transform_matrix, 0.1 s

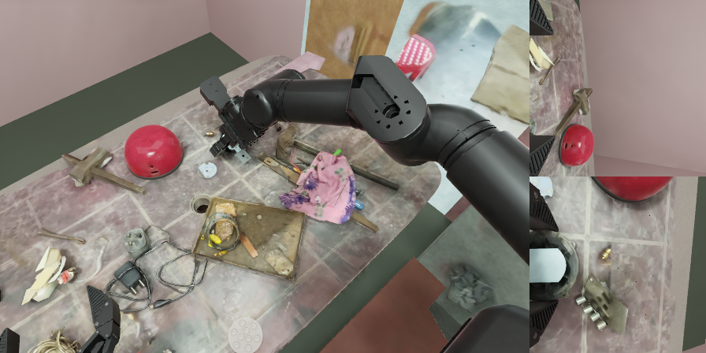R 710 -242 30, 49 -9 -87, 0 -99 10, 79. L 481 235 235, 95 -15 -27, -15 -99 1, 108. Camera 181 73 752, 43 -36 -83, -64 -77 0
right matrix: 0.872 0.002 0.490 0.710 0.053 -0.995 -0.090 -0.242 0.487 0.105 -0.867 0.030; gripper: 0.079
left matrix: 0.265 -0.149 0.953 0.481 -0.029 -0.989 -0.147 0.235 0.964 0.011 -0.266 0.235; gripper: 0.108

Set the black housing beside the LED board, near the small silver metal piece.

right matrix: 0.871 0.000 0.491 0.710 0.051 -0.995 -0.091 -0.242 0.488 0.105 -0.867 0.030; gripper: 0.060
